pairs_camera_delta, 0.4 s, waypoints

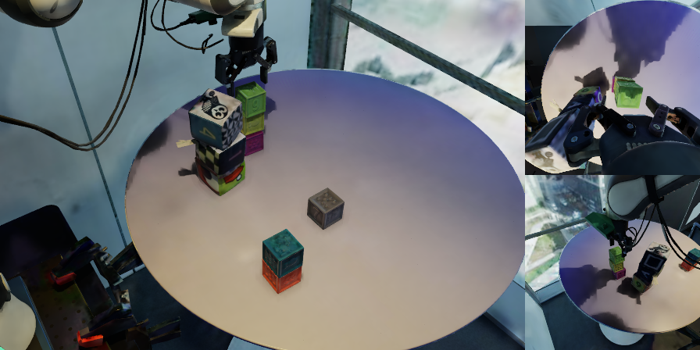R -34 -197 1134, 0 73 69, 81 -41 43, 88. Camera 807, 0 -72 -69

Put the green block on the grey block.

position x=+3 y=+20 z=+24 rotation rx=+0.1 ry=-1.6 rz=-1.2 grip=-40
